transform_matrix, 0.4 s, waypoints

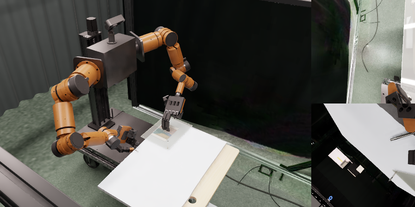R 292 -252 -6, 93 -11 -34, -10 -99 5, 12, tips -95 -82 141, -82 -94 139, -55 -105 135, -37 -90 42, -19 -109 34. L 339 156 32, -9 41 -91, 72 -61 -35, 151, tips -95 46 167, -185 204 102, -161 229 98, -37 91 43, -18 109 35. Camera 1210 -1358 1351, -46 68 -56, 83 56 0
right matrix: 0.344 -0.096 0.934 0.292 0.010 -0.994 -0.106 -0.252 0.939 0.046 -0.341 -0.006; gripper: 0.012; thumb: -0.095 -0.082 0.141; index: -0.082 -0.094 0.139; middle: -0.055 -0.105 0.135; ring: -0.037 -0.090 0.042; little: -0.019 -0.109 0.034
left matrix: 0.691 0.717 -0.087 0.339 0.680 -0.605 0.413 0.156 0.244 -0.345 -0.906 0.032; gripper: 0.151; thumb: -0.095 0.046 0.167; index: -0.185 0.204 0.102; middle: -0.161 0.229 0.098; ring: -0.037 0.091 0.043; little: -0.018 0.109 0.035

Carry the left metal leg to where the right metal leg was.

right matrix: 0.344 -0.096 0.934 0.294 0.011 -0.994 -0.106 -0.252 0.939 0.046 -0.341 -0.006; gripper: 0.000; thumb: -0.095 -0.088 0.132; index: -0.086 -0.095 0.129; middle: -0.043 -0.076 0.100; ring: -0.037 -0.090 0.043; little: -0.019 -0.110 0.034
left matrix: 0.691 0.717 -0.087 0.339 0.680 -0.605 0.414 0.156 0.244 -0.346 -0.906 0.032; thumb: -0.094 0.046 0.167; index: -0.185 0.204 0.101
